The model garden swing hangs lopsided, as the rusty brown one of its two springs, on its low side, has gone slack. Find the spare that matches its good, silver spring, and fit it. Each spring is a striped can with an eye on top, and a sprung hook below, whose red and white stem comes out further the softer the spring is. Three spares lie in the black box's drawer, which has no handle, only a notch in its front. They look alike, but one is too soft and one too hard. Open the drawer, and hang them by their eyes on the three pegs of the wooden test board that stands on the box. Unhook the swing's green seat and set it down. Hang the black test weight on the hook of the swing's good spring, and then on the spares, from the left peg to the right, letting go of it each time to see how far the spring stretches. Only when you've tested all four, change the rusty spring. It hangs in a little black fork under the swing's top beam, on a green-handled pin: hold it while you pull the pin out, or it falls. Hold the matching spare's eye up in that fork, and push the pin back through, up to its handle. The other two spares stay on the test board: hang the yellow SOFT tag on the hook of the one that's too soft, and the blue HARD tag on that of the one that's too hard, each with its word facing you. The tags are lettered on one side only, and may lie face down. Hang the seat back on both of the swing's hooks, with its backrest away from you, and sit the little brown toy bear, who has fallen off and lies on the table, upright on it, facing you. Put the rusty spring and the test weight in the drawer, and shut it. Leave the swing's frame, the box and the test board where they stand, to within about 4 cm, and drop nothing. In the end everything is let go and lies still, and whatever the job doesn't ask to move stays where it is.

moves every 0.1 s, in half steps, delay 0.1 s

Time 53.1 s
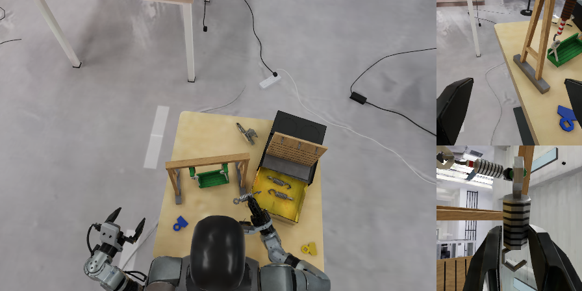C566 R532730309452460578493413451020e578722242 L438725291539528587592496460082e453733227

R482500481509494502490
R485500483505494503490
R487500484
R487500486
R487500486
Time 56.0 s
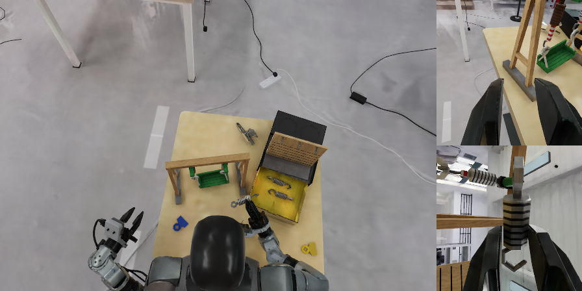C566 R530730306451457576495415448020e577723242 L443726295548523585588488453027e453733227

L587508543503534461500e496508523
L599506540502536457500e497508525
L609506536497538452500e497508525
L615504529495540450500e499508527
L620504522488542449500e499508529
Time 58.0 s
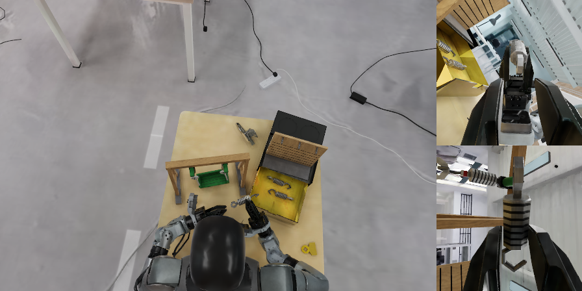C566 R530730306451457576495415448020e577723242 L514734298592474529493415447027e454738242

L504494499
L504494499
L504492499
L504492499
L504492499
L504492499
L504492499
L504492499
L502492498
L502494498
L502496498
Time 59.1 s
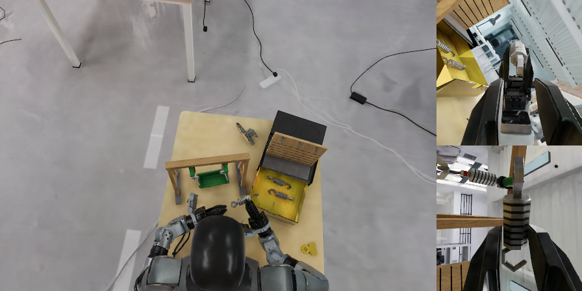C566 R530730306451457576495415448020e577723242 L514734298592474529492415448027e454738242

L502496498
L502496498
L502496498
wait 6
L505500503
L509498504502498502500
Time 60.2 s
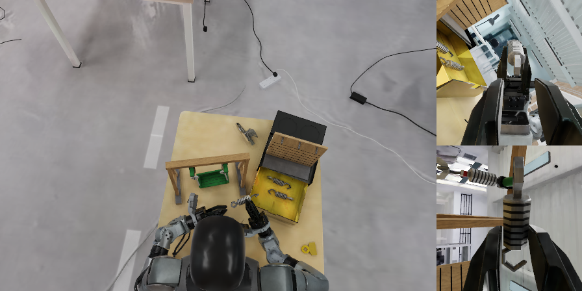C566 R530730306451457576495415448020e577723242 L514734298592473528492416447027e454738242

L512498508
L512498508
L512498508
L511500506501498504500
L511500504
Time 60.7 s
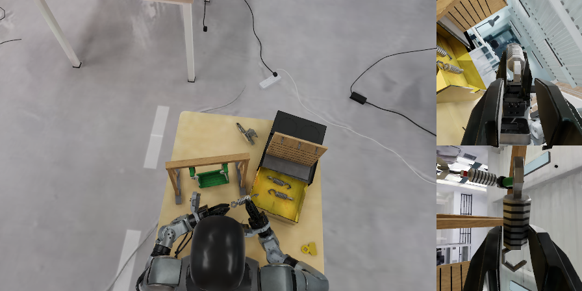C566 R530730306451457576495415448020e577723242 L517733299592473529492416446027e456739243

L511500504
L511500506503498504500
L509500506
L509500506
L511498506
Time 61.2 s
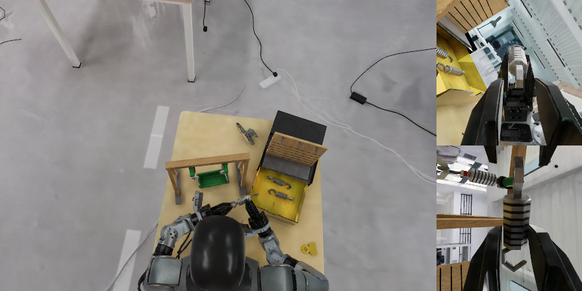C566 R530730306451457576495415448020e577723242 L519732300592474530494416446027e457739244

L509500504
L507500503
L509500504
L509500504
L509500504
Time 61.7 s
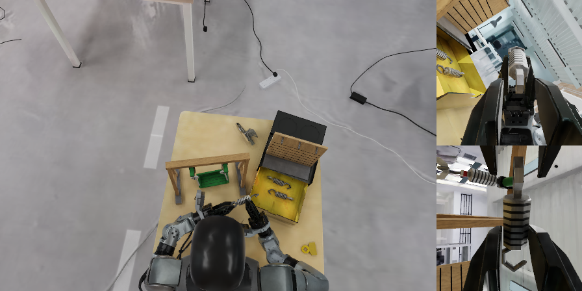C566 R530730306451457576495415448020e577723242 L520732301592474530494416446027e458740245

L507502505
L505502503500498502474
L502504502500498502474
L502504502500498502489
hold
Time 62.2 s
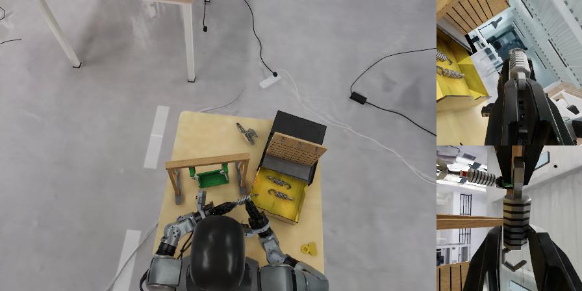C566 R530729306450457575495415448020e577723242 L521732301592474531495416446006e459740245

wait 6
R500502500500500500525
R500500500500500500525
R500500500502500500519
hold
hold
